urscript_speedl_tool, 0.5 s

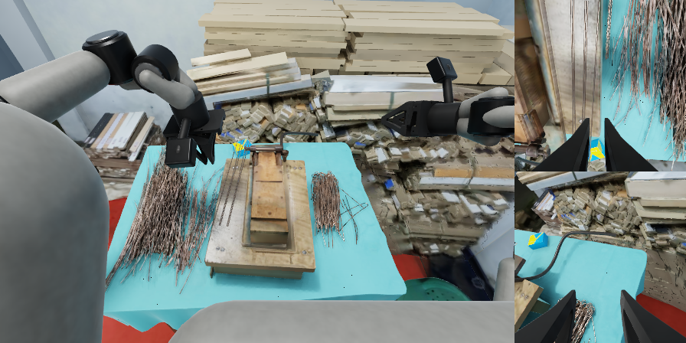R 298 318 476, -46 51 73, 89 26 37, 37. L -99 346 381, 15 99 -1, -99 15 5, 12. Base. Camera 530, 0 71 70, 100 0 0

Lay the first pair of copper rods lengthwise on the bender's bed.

speedl(in_tool([0.000, 0.000, 0.000, 0.00, 0.00, 0.00]), a=5) # right
rq_move(152) # right
speedl(in_tool([-0.041, -0.044, 0.093, -0.31, 0.02, 0.17]), a=5) # left
rq_move(221) # left
set_base([0.000, 0.000, 0.000])
